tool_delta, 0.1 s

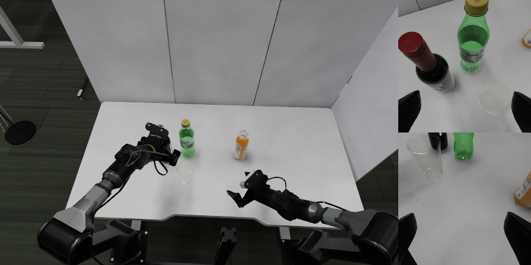R 140 888 378, -58 58 58, 71 0 71, 94. L -127 796 473, 28 78 56, 90 0 -44, 99. Camera 1024, -1 82 57, 100 1 0

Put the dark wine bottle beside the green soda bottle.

R500500500500500500501 L487473487507498492501
